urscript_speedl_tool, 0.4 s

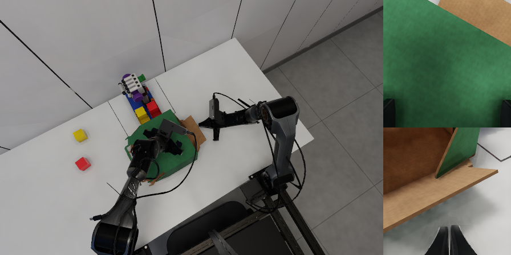R 44 1003 344, -86 51 1, 1 0 100, 0. L -89 900 248, 22 90 38, 87 0 -50, 77. Camera 1038, 0 95 31, 100 0 0

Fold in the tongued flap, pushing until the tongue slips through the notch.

speedl(in_tool([0.078, -0.029, 0.059, 0.15, 0.30, -0.05]), a=5) # right
rq_move(255) # right
speedl(in_tool([0.000, 0.000, 0.000, 0.00, 0.00, 0.00]), a=5) # left
rq_move(56) # left
